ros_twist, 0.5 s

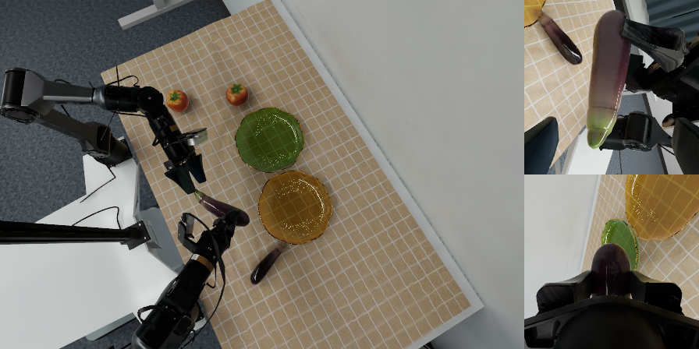R 268 -131 240, 73 46 -51, -43 -28 -86, 43. L 228 -12 276, -1 -92 -40, -31 -38 87, 80. Camera 312 -214 942, 11 21 -97, 88 -47 0

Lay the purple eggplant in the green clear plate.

right_twist: {linear: {x: -0.001, y: 0.001, z: 0.001}, angular: {x: 0.00, y: 0.00, z: 0.00}}
right_gripper: {position: 0.036}
left_twist: {linear: {x: 0.000, y: 0.000, z: 0.000}, angular: {x: 0.00, y: 0.00, z: 0.00}}
left_gripper: {position: 0.080}
